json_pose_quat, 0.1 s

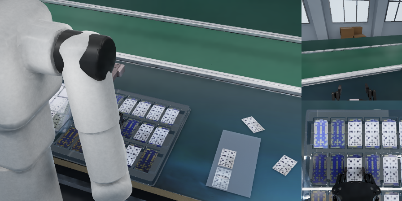R 332 -97 30, 43 0 -90, 0 -100 -1, 43. L 565 237 174, 95 -13 -30, -13 -99 1, 71. Camera -499 -550 830, 74 28 -60, 36 -93 0
{"right": {"position": [0.332, -0.097, 0.030], "rotation": [0.003, -0.975, 0.003, -0.222], "gripper": 0.043}, "left": {"position": [0.565, 0.237, 0.174], "rotation": [0.042, 0.803, -0.052, 0.592], "gripper": 0.071}}

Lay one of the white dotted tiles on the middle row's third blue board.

{"right": {"position": [0.333, -0.099, 0.030], "rotation": [0.002, -0.975, 0.002, -0.223], "gripper": 0.039}}
